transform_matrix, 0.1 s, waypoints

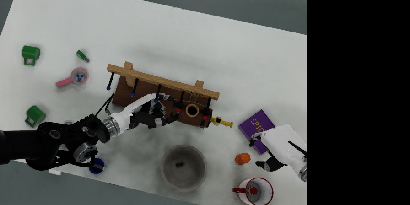R 358 -224 86, -40 58 -71, 85 53 -4, 39, tips -57 130 163, -65 188 181, -59 123 127, -78 125 114, -99 131 105. L 403 3 110, 16 -96 21, 81 1 -59, 54, tips 5 109 197, 3 194 199, 20 129 150, 41 136 144, 62 141 138. Camera 199 -2 1002, 23 7 -97, 28 -96 0
right matrix: -0.354 0.846 -0.399 0.358 0.613 0.532 0.584 -0.224 0.706 -0.038 -0.707 0.086; gripper: 0.039; thumb: -0.057 0.130 0.163; index: -0.065 0.188 0.181; middle: -0.059 0.123 0.127; ring: -0.078 0.125 0.114; little: -0.099 0.131 0.105
left matrix: -0.567 0.807 0.164 0.403 -0.267 0.008 -0.964 0.003 -0.779 -0.591 0.211 0.110; gripper: 0.054; thumb: 0.005 0.109 0.197; index: 0.003 0.194 0.199; middle: 0.020 0.129 0.150; ring: 0.041 0.136 0.144; little: 0.062 0.141 0.138

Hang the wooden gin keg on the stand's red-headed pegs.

right matrix: -0.353 0.847 -0.398 0.358 0.612 0.531 0.587 -0.224 0.708 -0.036 -0.705 0.086; gripper: 0.045; index: -0.065 0.187 0.181
left matrix: -0.567 0.808 0.157 0.403 -0.264 0.002 -0.964 0.002 -0.780 -0.588 0.212 0.110; gripper: 0.063
